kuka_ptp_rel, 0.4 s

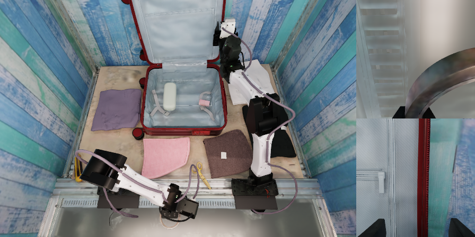R joints 16 122 106 29 15 -8, 634 -169 391, 98 1 22, -1 -100 8, 44. L joints -109 95 50 -49 2 -17, -81 75 15, -1 7 -100, -100 1 1, 11. Camera -170 18 947, 50 2 -87, 0 -100 -2

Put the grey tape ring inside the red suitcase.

R: GRIP(44.0)
L: PTP_REL {A1 0.12, A2 -2.51, A3 4.01, A4 -6.98, A5 -0.21, A6 -0.24}
L: GRIP(0.0)
